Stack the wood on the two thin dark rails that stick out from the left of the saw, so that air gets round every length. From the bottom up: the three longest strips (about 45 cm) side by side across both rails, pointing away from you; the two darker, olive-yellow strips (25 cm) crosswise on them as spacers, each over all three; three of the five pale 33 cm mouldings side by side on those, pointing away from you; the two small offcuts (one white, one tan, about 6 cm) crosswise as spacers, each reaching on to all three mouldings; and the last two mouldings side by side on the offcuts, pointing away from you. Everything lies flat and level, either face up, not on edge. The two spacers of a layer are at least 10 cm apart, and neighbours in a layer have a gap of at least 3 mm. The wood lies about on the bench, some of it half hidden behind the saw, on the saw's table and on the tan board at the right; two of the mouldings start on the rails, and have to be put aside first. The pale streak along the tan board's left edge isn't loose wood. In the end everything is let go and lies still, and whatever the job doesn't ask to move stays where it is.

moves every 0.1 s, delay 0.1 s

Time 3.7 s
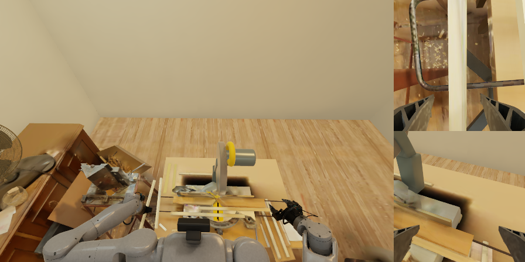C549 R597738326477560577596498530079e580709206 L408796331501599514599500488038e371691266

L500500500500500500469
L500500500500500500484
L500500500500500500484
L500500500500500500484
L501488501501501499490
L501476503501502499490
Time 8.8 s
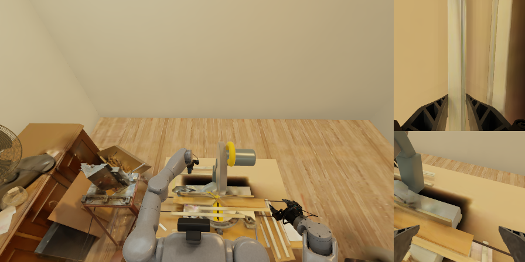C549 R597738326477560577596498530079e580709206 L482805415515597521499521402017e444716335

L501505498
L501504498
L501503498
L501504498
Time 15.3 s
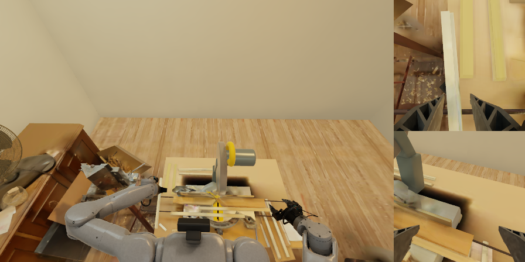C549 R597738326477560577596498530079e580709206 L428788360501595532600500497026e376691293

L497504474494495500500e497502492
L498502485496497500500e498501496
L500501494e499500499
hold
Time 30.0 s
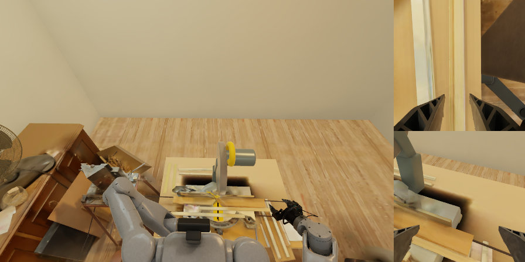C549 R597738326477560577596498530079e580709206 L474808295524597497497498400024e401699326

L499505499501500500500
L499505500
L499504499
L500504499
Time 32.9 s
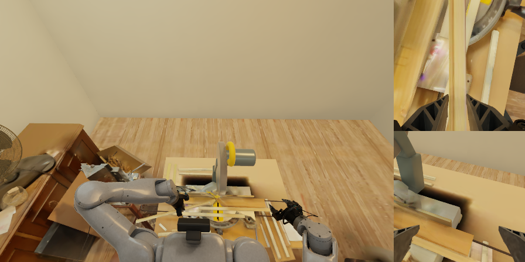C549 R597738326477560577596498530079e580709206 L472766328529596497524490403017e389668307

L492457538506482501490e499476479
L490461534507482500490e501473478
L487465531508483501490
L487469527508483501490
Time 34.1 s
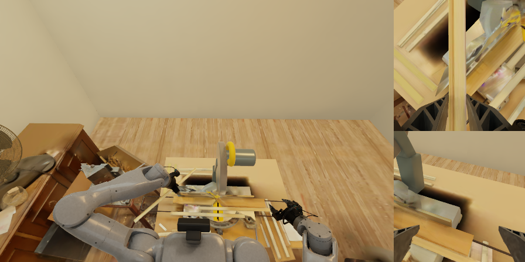C549 R597738326477560577596498530079e580709206 L461744354524593526569502428017e388656292

L385618530489445497490e469562502
L421582503491466501490e481539498
L424577477490471505490e486533493
L431564478493474506490e488527492
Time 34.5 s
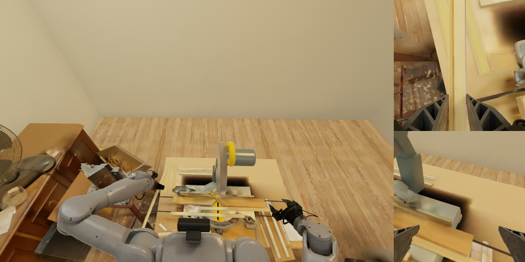C549 R597738326477560577596498530079e580709206 L426779363510595529598496478017e379673293

L455544476492485504490e493517494
L491509493498497500490
hold
hold
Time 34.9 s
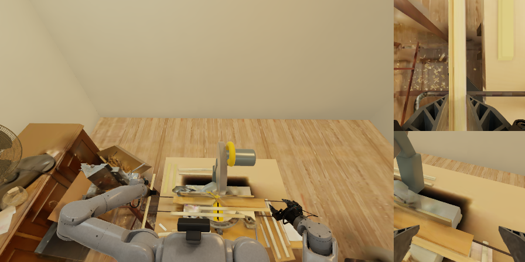C549 R597738326477560577596498530079e580709206 L412792357502597524600499496017e376680291

hold
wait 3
L500502500
L500504500
L500504501
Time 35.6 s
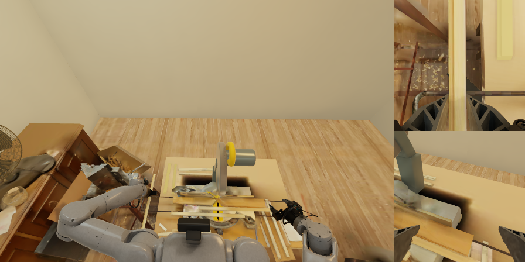C549 R597738326477560577596498530079e580709206 L412792356502597524600499496017e376680291

L500503502
L500504502
L499504501
L499504501
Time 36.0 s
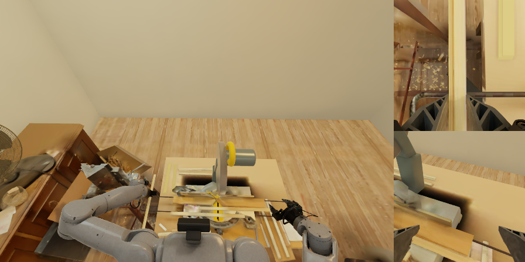C549 R597738326477560577596498530079e580709206 L412794356502597524600499496017e377680292

L500504502
L500504502
L500503501
L499502501
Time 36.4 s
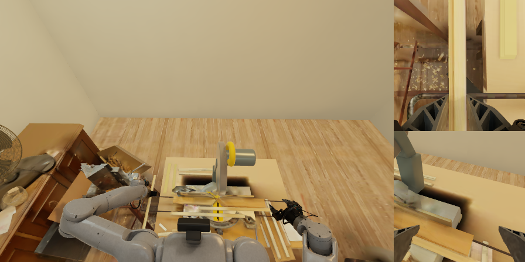C549 R597738326477560577596498530079e580709206 L412796356502597524600499496017e377680294

hold
hold
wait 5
L500500500500499500514
L500500500500500500514
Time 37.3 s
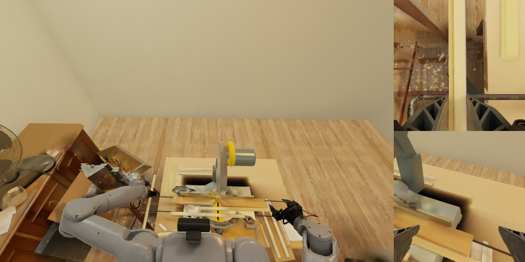C549 R597738326477560577596498530079e580709206 L412796357502597524600499496017e377680294

L500500500500500500511
hold
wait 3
L503488498500501501500
L506476496499503501500
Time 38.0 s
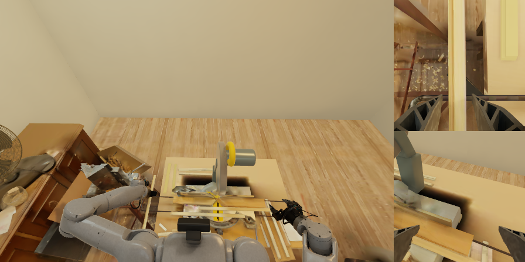C549 R597738326477560577596498530079e580709206 L412795357502597524600499496029e377680294

L520471491498510502500
L529472486498516503500
L535472482497519503500
L535471482497519504500
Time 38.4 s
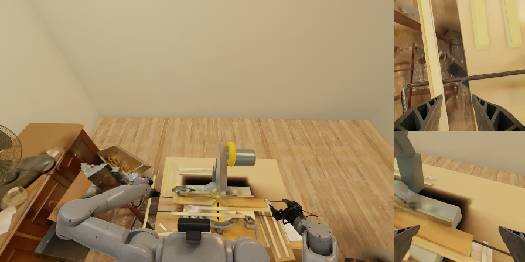C549 R597738326477560577596498530079e580709206 L421785352502598520598502480029e378675292

L537469482497520504500
L538469481497520503500
L539469481497520503500
L540468480497520503500e528464512
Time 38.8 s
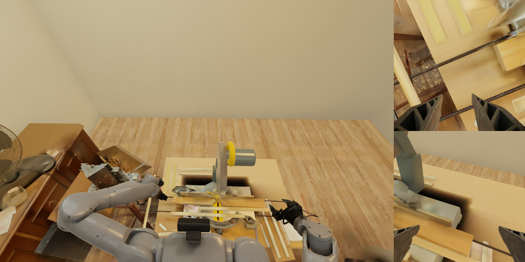C549 R597738326477560577596498530079e580709206 L436773345502599514589505454029e384666295

L541467479498520503500e533460510
L540466479498520504500
L524480488499512502500
L507493498500504501500
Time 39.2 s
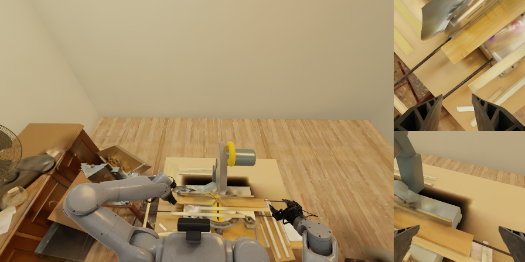C549 R597738326477560577596498530079e580709206 L452761337502600509574505433029e394653300

hold
hold
hold
L502502502501502501500e504499504
L509508508502508503500e515498516
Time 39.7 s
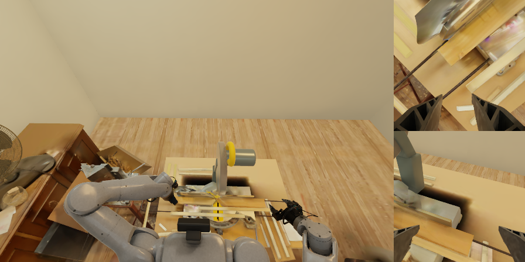C549 R597738326477560577596498530079e580709206 L453760337501600509572506431029e397652302

L521518513502517504500e531500532
L538528512501525504500e546506545
L556538502500532503500e558516552
L573545485497536499500e565527552
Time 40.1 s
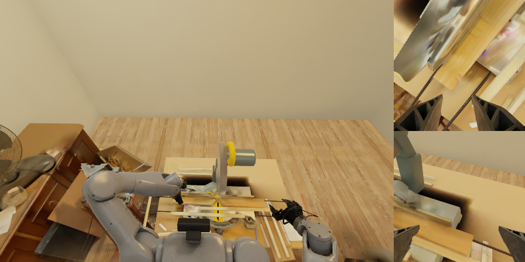C549 R597738326477560577596498530079e580709206 L464768343499599513550511414029e409653314

L582546465494536496500e565536546
L580541453492533494500e560540535
L568531450492526493500e548537523
L543519464495516495500e529525513
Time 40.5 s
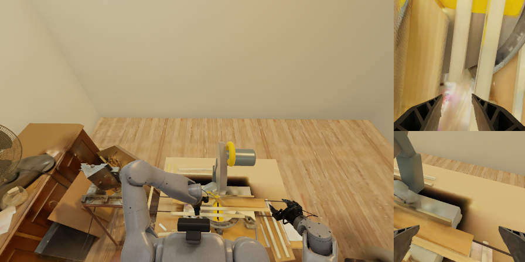C549 R597738326477560577596498530079e580709206 L496784332510599504505503400029e431665331

L518508483497507498500e512511505
L504502496
hold
hold
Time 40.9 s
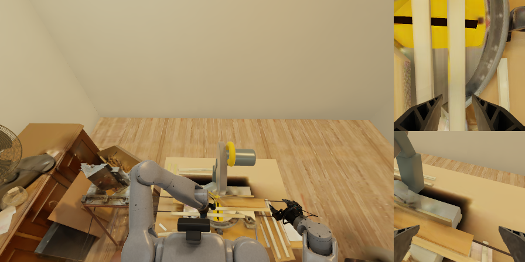C549 R597738326477560577596498530079e580709206 L503787325513599499495500400029e438671334

hold
L500502500500500499510
L500503500500500499510
L499504500500499500505
L499505500
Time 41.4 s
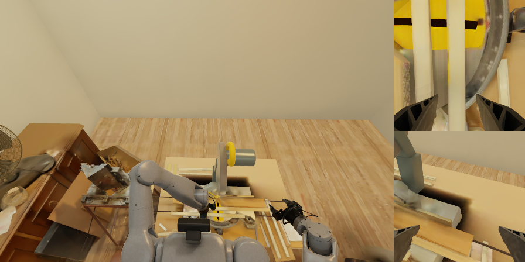C549 R597738326477560577596498530079e580709206 L504788325514599499495500400038e438671335

L499505500e507498499
L499505500e507497499
L498504501
L499504501
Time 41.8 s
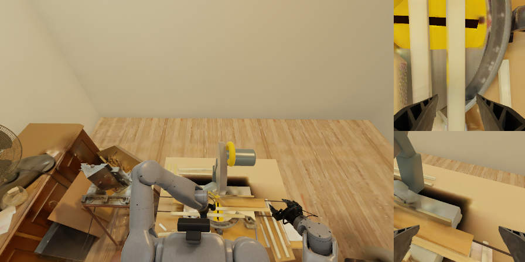C549 R597738326477560577596498530079e580709206 L504789325514599499495500400038e439671335

L499504501
L499505501
L499505501
L499505500
